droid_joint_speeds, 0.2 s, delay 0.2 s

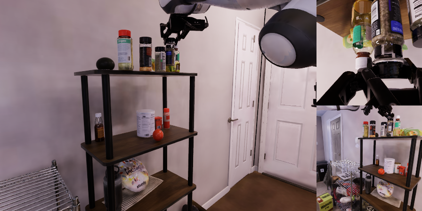R joints 57 36 -92 -70 34 126 6, 759 -93 495, 71 -35 -60, 44 90 0, 51. Camera 116 539 308, 75 -64 -14, -65 -76 -1

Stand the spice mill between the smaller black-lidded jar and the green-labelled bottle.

[-0.18, 0.08, 0.13, 0.17, 0.03, -0.03, 0.07, 0.88]
